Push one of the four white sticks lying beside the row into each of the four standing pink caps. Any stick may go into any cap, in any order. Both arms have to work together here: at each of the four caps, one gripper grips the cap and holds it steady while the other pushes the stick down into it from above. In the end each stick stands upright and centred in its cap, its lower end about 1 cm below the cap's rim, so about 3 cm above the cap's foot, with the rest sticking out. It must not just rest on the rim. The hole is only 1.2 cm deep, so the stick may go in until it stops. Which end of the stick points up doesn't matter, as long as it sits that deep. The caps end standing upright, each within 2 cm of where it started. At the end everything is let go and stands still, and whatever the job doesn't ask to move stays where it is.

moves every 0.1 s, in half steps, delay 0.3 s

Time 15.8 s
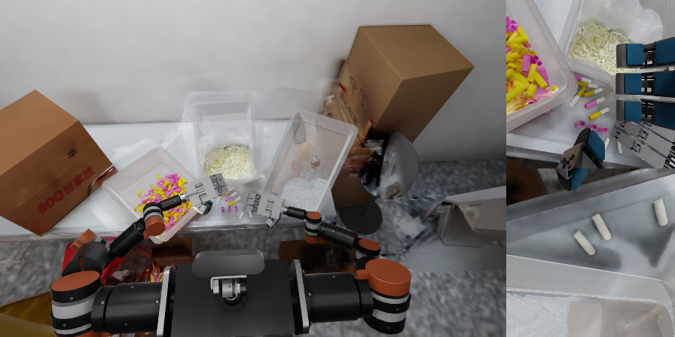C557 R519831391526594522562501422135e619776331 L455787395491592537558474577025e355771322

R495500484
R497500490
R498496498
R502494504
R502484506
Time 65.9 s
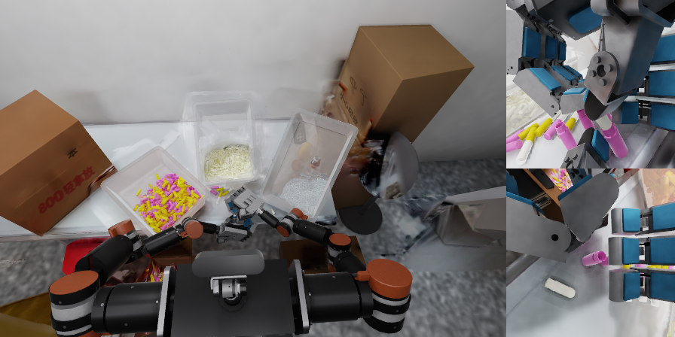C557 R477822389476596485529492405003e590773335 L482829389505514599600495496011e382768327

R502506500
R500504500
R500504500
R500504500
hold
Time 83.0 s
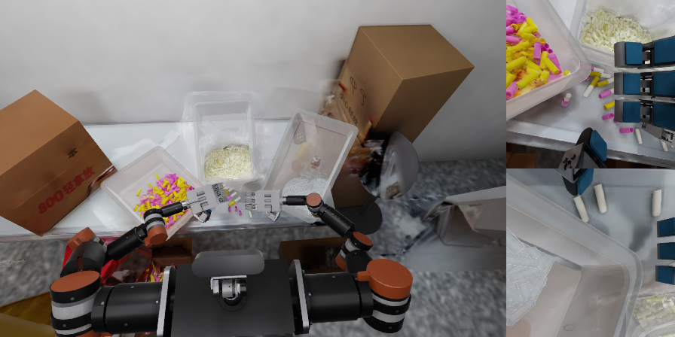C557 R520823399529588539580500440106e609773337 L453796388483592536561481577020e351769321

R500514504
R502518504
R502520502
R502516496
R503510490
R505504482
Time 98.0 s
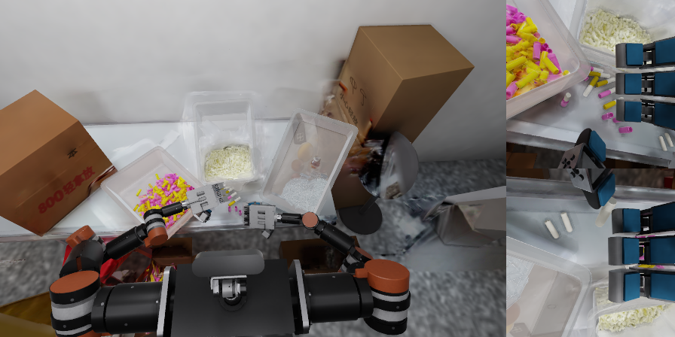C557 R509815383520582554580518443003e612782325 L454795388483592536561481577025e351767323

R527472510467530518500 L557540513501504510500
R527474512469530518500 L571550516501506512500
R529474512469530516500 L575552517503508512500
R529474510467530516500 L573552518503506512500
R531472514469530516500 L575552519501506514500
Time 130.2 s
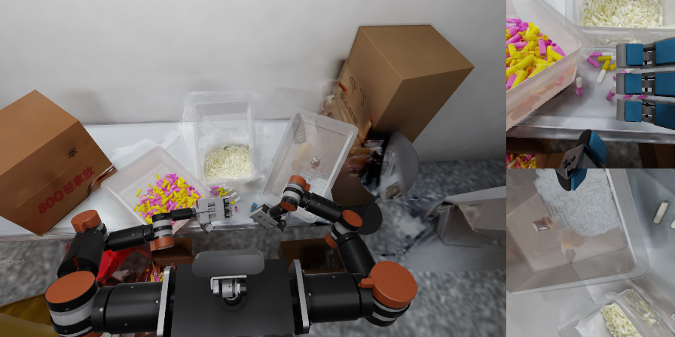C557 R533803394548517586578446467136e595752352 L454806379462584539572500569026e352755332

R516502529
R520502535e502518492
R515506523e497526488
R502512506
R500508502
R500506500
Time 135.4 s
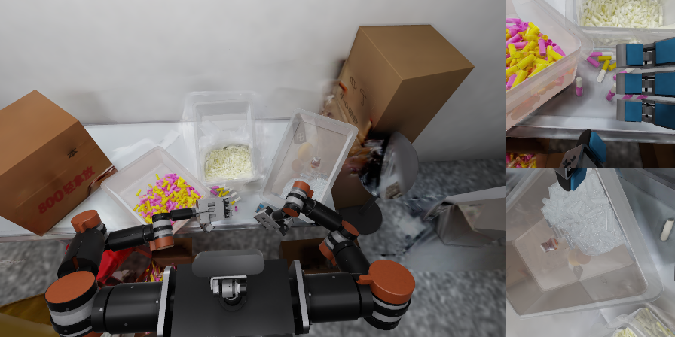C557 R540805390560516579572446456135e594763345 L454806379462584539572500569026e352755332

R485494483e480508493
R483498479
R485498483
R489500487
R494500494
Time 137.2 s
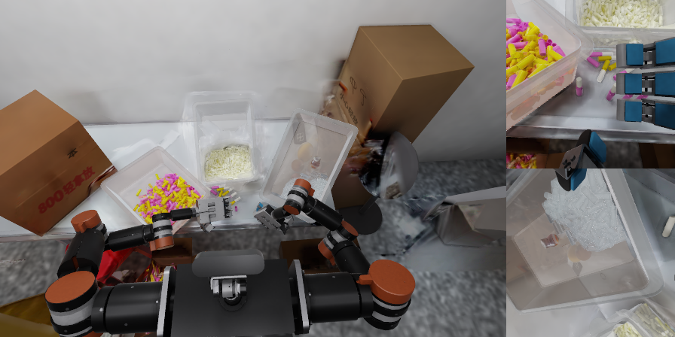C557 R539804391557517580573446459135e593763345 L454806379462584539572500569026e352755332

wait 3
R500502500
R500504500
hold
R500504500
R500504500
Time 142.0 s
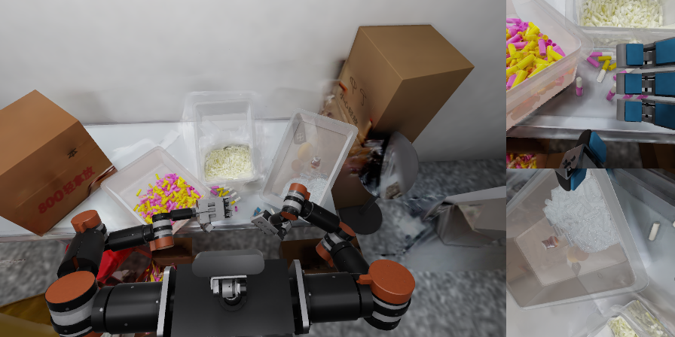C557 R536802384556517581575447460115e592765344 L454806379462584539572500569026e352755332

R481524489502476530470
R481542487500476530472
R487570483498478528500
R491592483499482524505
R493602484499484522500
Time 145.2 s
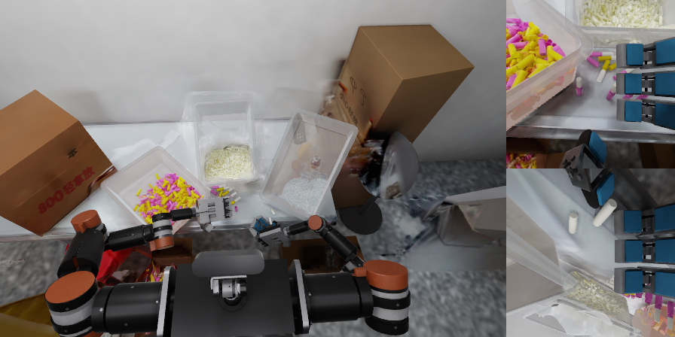C557 R523838385496531595600502504007e611787317 L454806379462584539572500569026e352755332

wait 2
R500500500500500500505
R500500500500500500505
R500494498 L513510519502494498500
R500488496 L526522536502486498500
R501468490490510507500 L541534551502478496500
R501450486481518513500 L550540563504474496500
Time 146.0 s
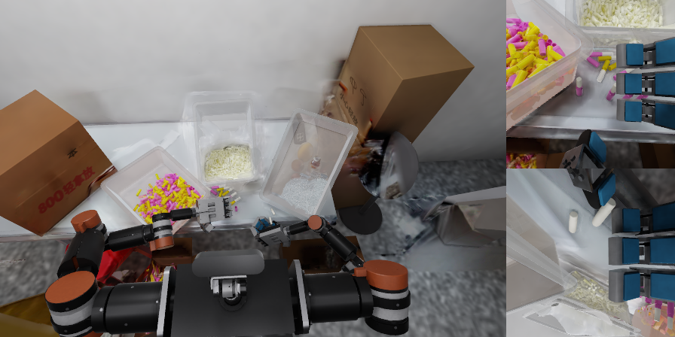C557 R523837385496531595600502504003e611787317 L454806380462584539572500570026e354757331

R501444488475522517500 L554544563502474496500
R503446490471526520500 L554542561502474496500
R504456498471528522500 L543540547502478496500e609540457
R504466504469528522500 L534542532500482496500e597530456
R504470508469528522500 L519538513498488496500
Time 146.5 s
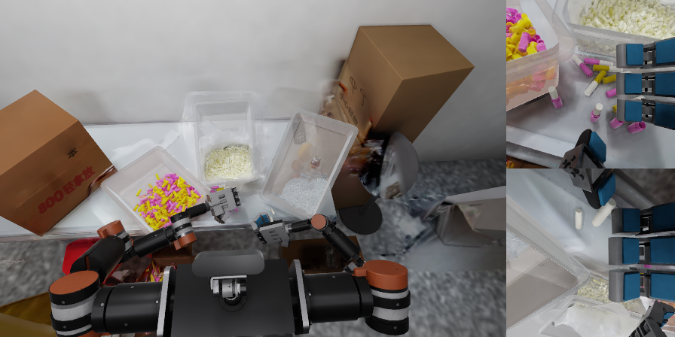C557 R523827382506547588599511488003e613788316 L465815397456583534555495583026e375770326

R506470508469528520500 L506530500500494498500
R506470508469528520500 L500518498
R504470508469528522500 L502506498
R504472508469528522500 Le517508487
R506472508469528520500 Le519508483
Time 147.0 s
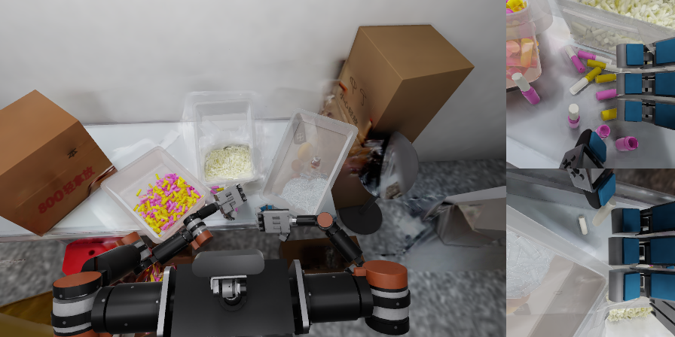C557 R525818383515573567587522456003e614789313 L471824403454584530545493589026e392776318

R506470508469528520500 L502502496
R506470508471528520500
R506472508471528520500
R506472508469528520500
R506472508469528520500 Le517506487
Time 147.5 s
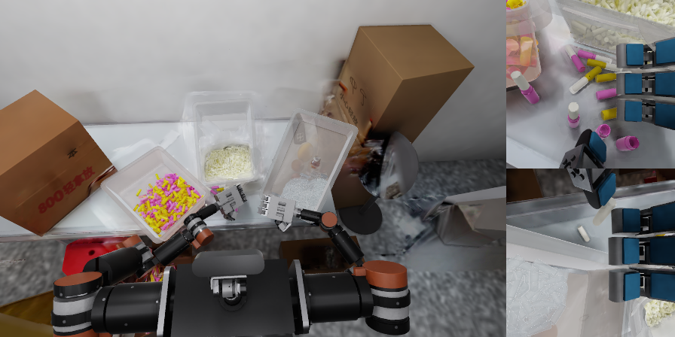C557 R526809385511594533565519426003e614790311 L471825403454583530545493589026e395777316

R506472508471528520500 Le517506487
R506472508471528520500 L502500496
R508474508471528520500e547478517
R508474508471528520500e564464530
R508478506473522514500
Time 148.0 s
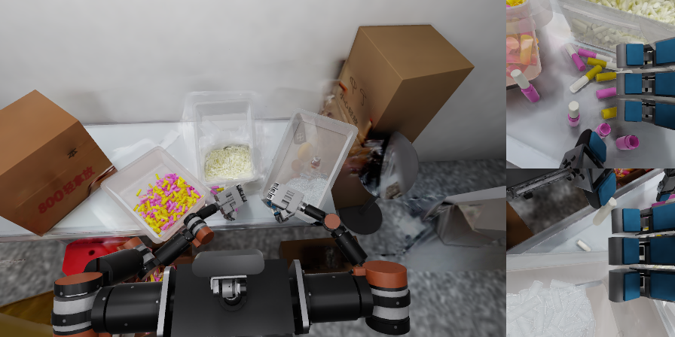C557 R527802387498600505542505409003e617789310 L471825403454584529544493589026e396778314

R508486506486514507500
R507486510488514507500e477516489
R504482506481518513500
R502482504485514511500 Le512502493
R502488504492510508500 Le512502493
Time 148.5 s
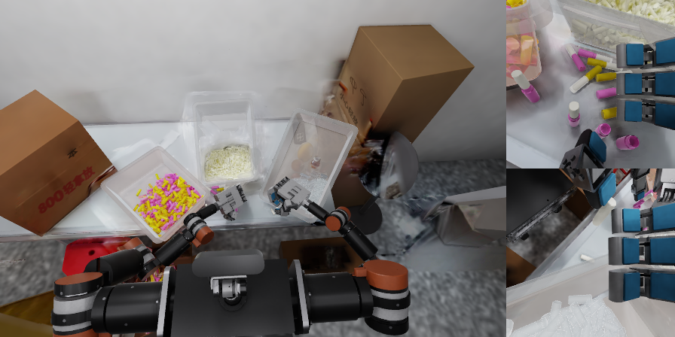C557 R529796389480596481521485403003e626785314 L471825403454584530544493589026e397778314

R502494502496506504500
hold
hold
hold
hold
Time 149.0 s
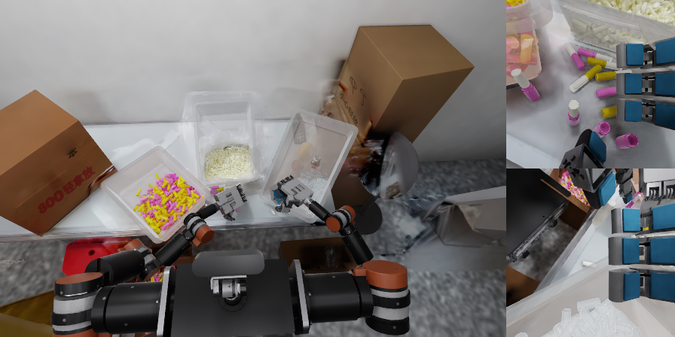C557 R529793390473593476514479403003e619789311 L471825402454584529544493589026e398778313

hold
hold
L500506500
L500514500
L500518500
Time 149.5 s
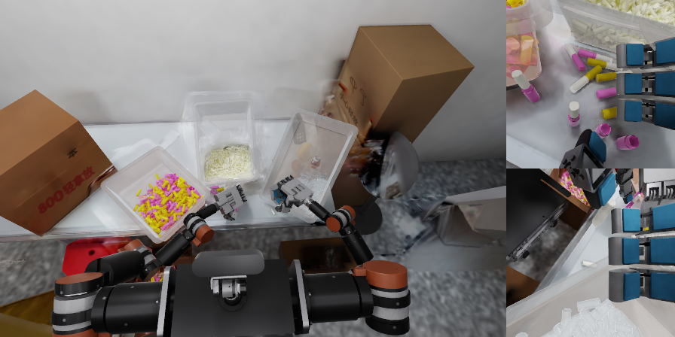C557 R529793390473593476514479403003e619789311 L471825403454584530544493589026e398778313

L500520500
L502518502
L502514504
L504510506
L504506506
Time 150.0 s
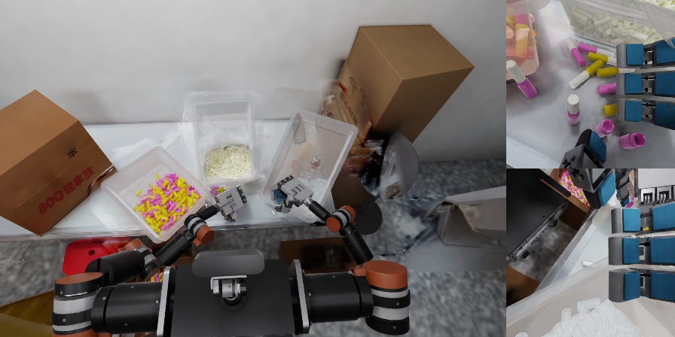C557 R529793390473593476514479403003e619789311 L471829403454584530544493589027e398778313

L502504506
L502502504
hold
hold
hold
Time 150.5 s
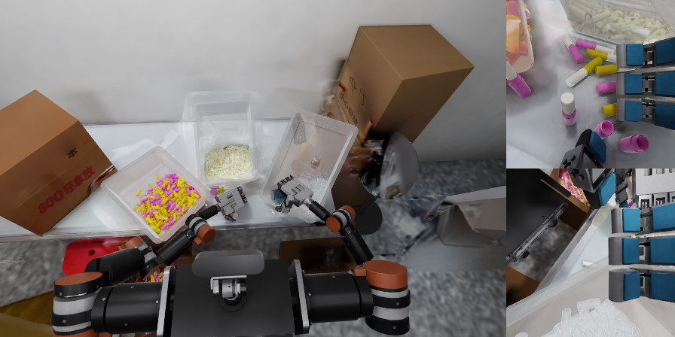C557 R529793390473593476514479403003e619789311 L472831404454584530544493589027e398777315

hold
L500500500500500500483
L500500500500500500483
hold
hold
hold
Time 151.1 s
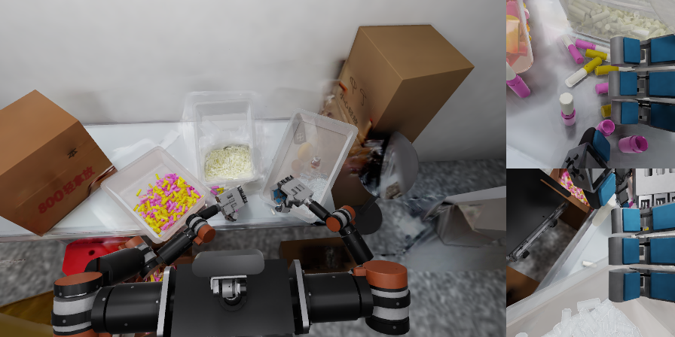C557 R529793390473593476514479403003e619789311 L472831404454584530544493589010e398776315

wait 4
L500494500
L500490500
L502472496
L504454494500502500500
L526472468500514500500
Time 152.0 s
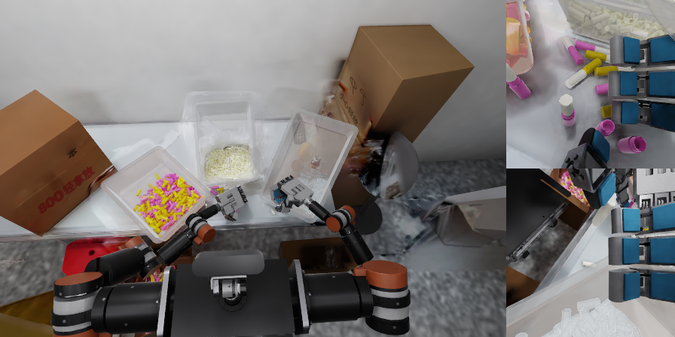C557 R529793390473593476514479403003e619789311 L472830404454584530545493589011e398777315

L546496441500522500500
L558508441500526500500
L567512450500528500500
L554512473500522500500
L541512488500514500500
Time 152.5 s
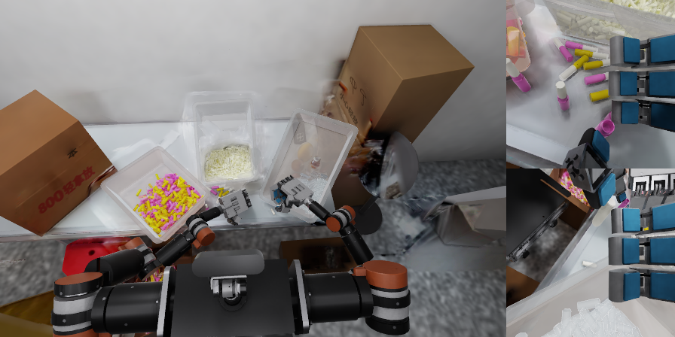C557 R529793390473593476514479403003e619789311 L479824395458584535555493583011e397777315

L520510497500506500500
L506508500
L500506500
hold
hold
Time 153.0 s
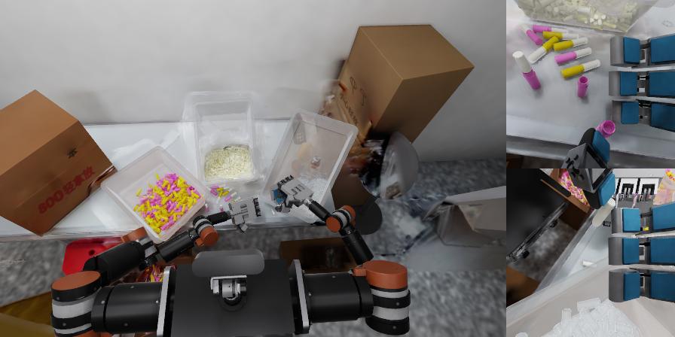C557 R529793390473593476514479403003e619789311 L490828390463584540566493575011e398771321

hold
L500504500502500498500
L498508498504500494500
L498510498
L498510498500500498500
L500506500
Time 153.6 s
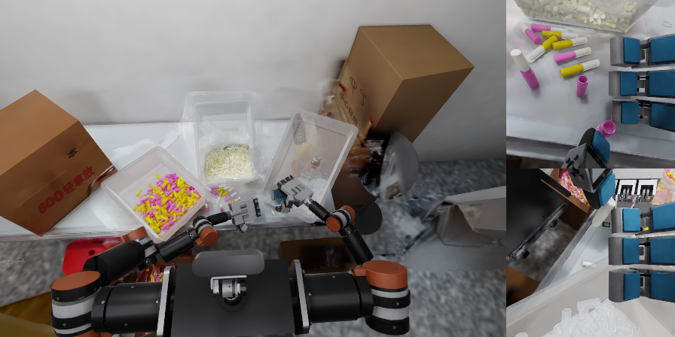C557 R529793390473593476514479403003e619789311 L490829390465584541566491575011e397771321

L498504500
hold
hold
hold
hold
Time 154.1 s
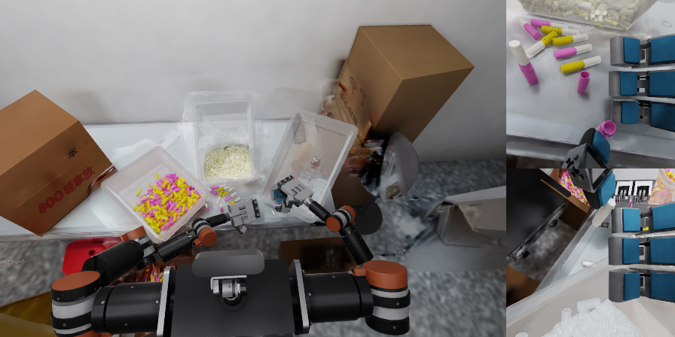C557 R529793390473593476514479403003e619789311 L489830390466584542566489575011e396771322

L500500500500500500518
L500500500500500500518
L500500500500500500509
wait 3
L498500496502504502500
L494500494504506502500
L496500498511516511500
L498500500517526519500
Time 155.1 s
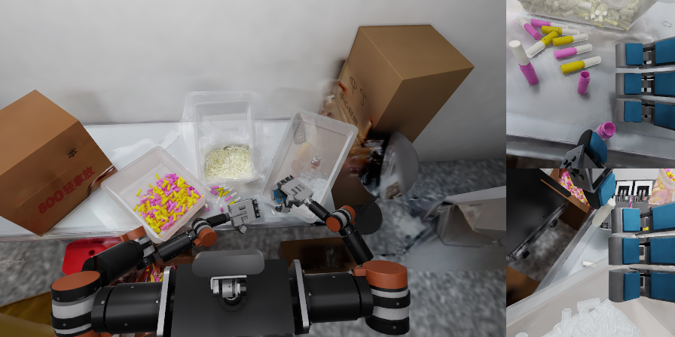C557 R529793390473593476514479403003e619789311 L489831389466584543567489574024e395770323

L500494504521530519500
L500496502521530517500
L502498502521528517500
L502498502523528515500
L502496500523528513500
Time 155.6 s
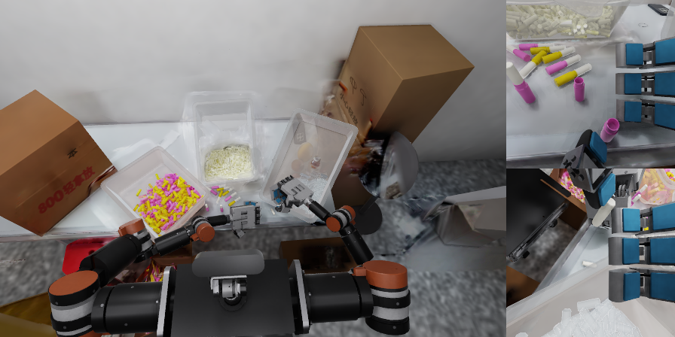C557 R529793390473593476514479403003e619789311 L489831389466572561581490557025e393765327

L500498500523528511500
L500498500523530509500
L500500500523528509500
L502500500526528508500
L502500500526530506500
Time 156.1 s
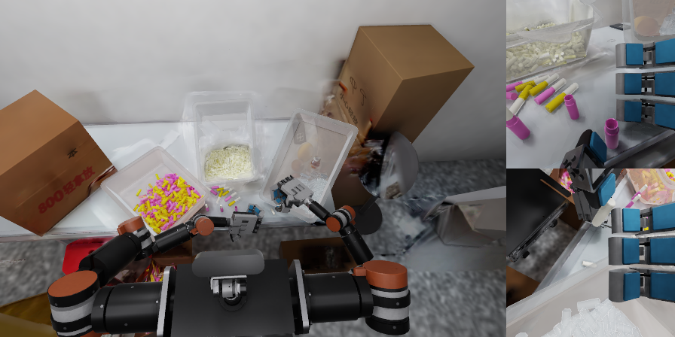C557 R529793390473593476514479403003e619789311 L489830389481548585596492526025e394764329

L500500500526528504500
L500500500526528502500
L502500498522524501500
L504500498518520501500
L506500498510512501500
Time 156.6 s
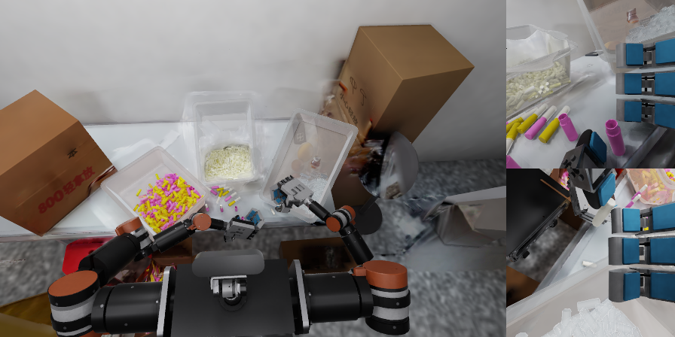C557 R529793390473593476514479403003e619789311 L490829389502526597600493499025e393764329

L506502498
L506500498
L506500500
Le506508492
Le502508492
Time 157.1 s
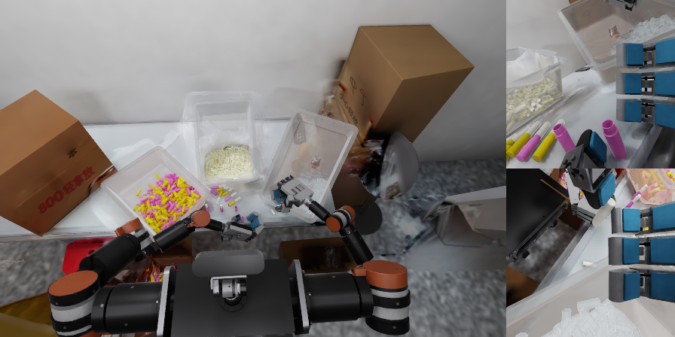C557 R529793390473593476514479403003e619789311 L491829389514515598599495487025e394765328

hold
hold
hold
hold
hold
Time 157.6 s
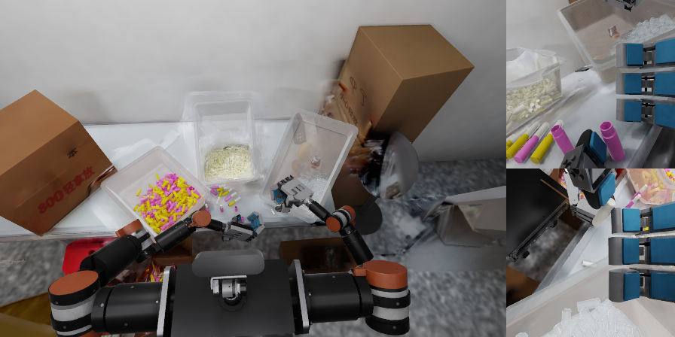C557 R529793390473593476514479403003e620789311 L491829389514515598599495487025e395765327

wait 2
Re525486514
Re546470527
R502504502e552464533
Re552458535
R504504500e556450539
R508506500504498494500e558442542
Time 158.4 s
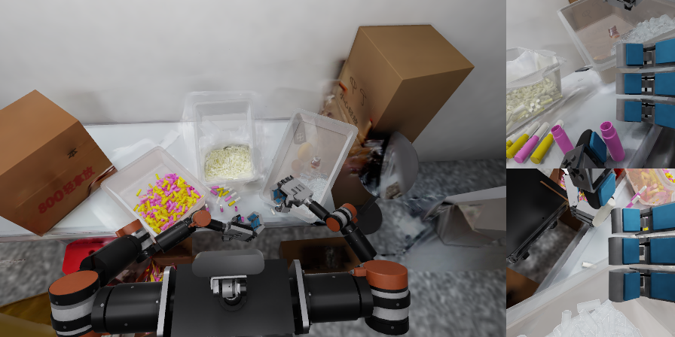C557 R528793389471592475514478404003e625785315 L491829389514515598599495487025e395765327

R508510502504498494500e555436545
R508510502504498494500e553430547
R506508500e551426549
R504504500
R506504502e538444536
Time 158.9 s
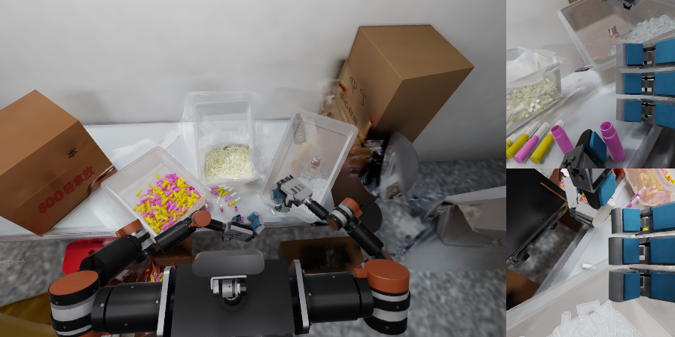C557 R528793389472593475514478403003e633777321 L491829389514515598599495487025e395765327

Re530452532
R506502504
hold
hold
hold
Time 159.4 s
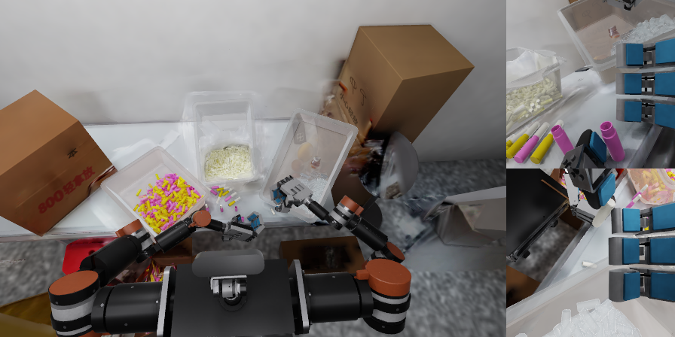C557 R529793390474593475514479403003e638771326 L491829389514515598599495487025e395765327

hold
R498496498
hold
hold
hold
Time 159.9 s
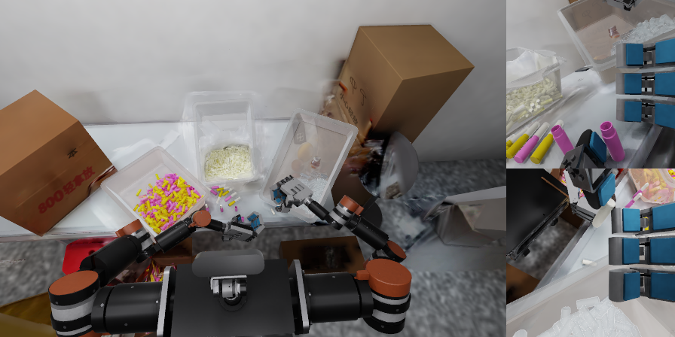C557 R529794390474594476514479403003e638769327 L491829389514515598599495487025e395765327

hold
R496502498e500502500
R491506491498496500500e496502502
R479512483496492500500e492502506
R469516476496490500500e483502509
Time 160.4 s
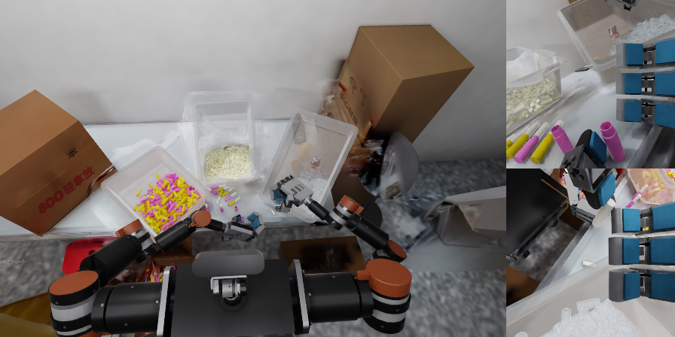C557 R529793390473593475514479403003e638769327 L491829389514515598599495487025e395765327

R460518472494486500500e479504511
R454518467494484500500e473504514
R448514465494484502500e469506516
R444514467496482502500e465506516
R440510470496484504500e461504518
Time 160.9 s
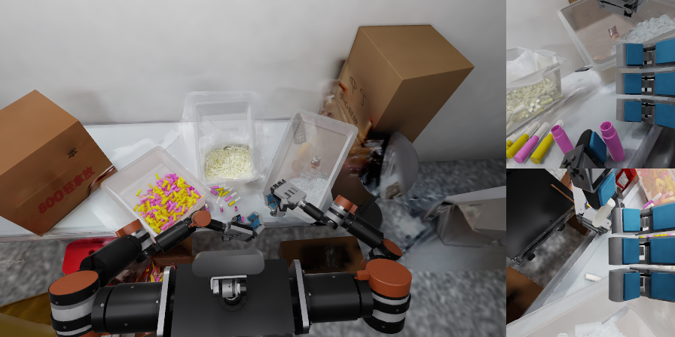C557 R521797384477592470523475406003e634770329 L491829389514515598599495487025e395765327

R439508474496486504500e459504518
R439504482498488504500e457504517
R440502490498492506500e455502517
R442502498500496504500e455502515
R445504509500498504500e453502513
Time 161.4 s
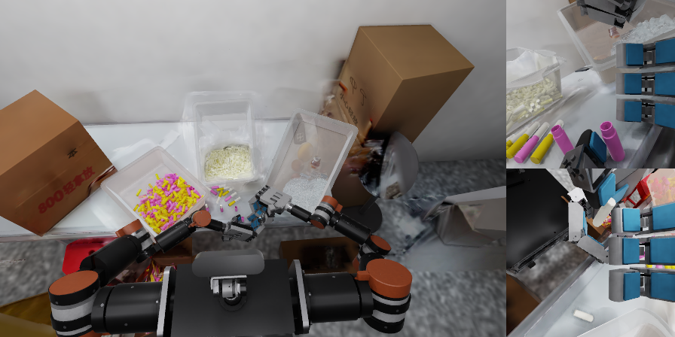C557 R506800376480591464537473411003e625771333 L491829389514515598599495487025e395765327

R449502519504500502505e453500513
R456508525502504500505e453504507
R460508530504508500505e457500507
R466512536504510498505e461496508
R471514550508512494505e461492510
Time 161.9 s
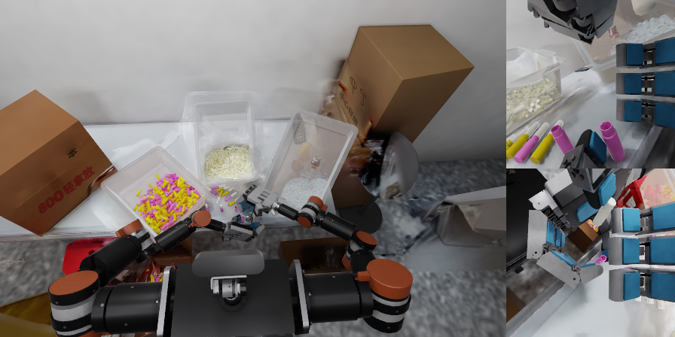C557 R491802379478591465539475411003e611771337 L491829389514515598599495487025e395765327

R477514555508514492505e463490510
R483514541506512492505e474494504
R488514529502510494505e484490507
R491512523502508496505e495482514
R495510518502506498505e505476520
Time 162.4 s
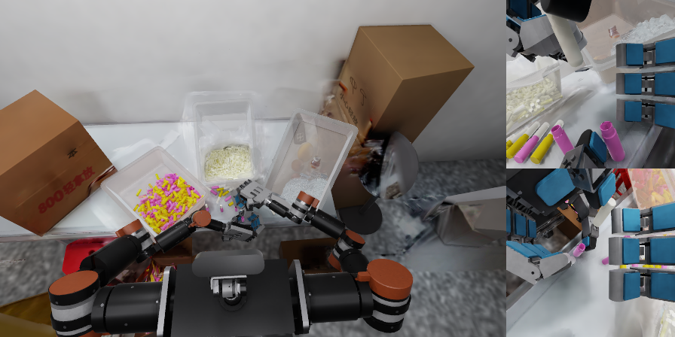C557 R485806390479594471529478407003e600772338 L491829389514515598599495487025e395765327

R498504508500502498505e514470527
R498500502498500500505e524464534
R500500502500500500506e524468530
R500500500500500500506e524470528
R500500500500500500506e524470528
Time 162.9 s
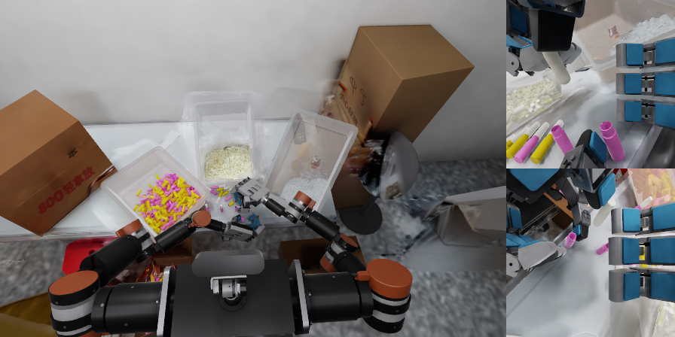C557 R484808394481594473525478406003e595774336 L491829389514515598599495487025e395765327

Re524470528
Re524470528
Re524470528
R500512500 L500500500500500500482
R500522500 L500500500500500500482
